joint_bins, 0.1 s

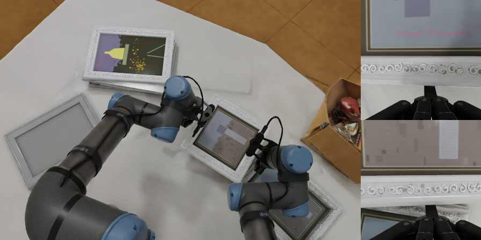R joints -72 -78 -138 -42 94 -56, 397 -243 108, 18 12 -98, 95 -29 13, 1. L joints -94 -97 -119 -48 78 102, 480 30 108, 8 -21 -97, -95 29 -14, 1. Camera 125 -14 1148, 30 9 -95, 28 -96 0

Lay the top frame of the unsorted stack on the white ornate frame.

126 130 126 128 128 126 1 126 128 128 128 128 125 1
